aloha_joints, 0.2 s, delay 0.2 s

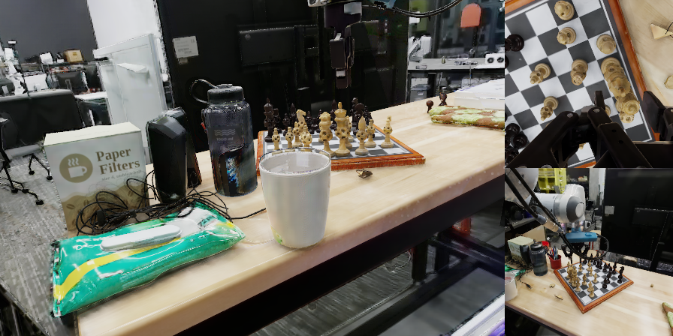R joints 6 -13 -3 -128 -1 115 -30, 476 23 189, -2 -2 -100, -56 83 0, 42. Camera -72 584 266, 83 -46 -33, -51 -85 -9
[0.109, -0.232, -0.052, -2.239, -0.024, 2.007, -0.528, 0.48]

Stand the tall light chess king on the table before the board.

[0.111, -0.232, -0.053, -2.244, -0.008, 2.026, -0.553, 0.48]
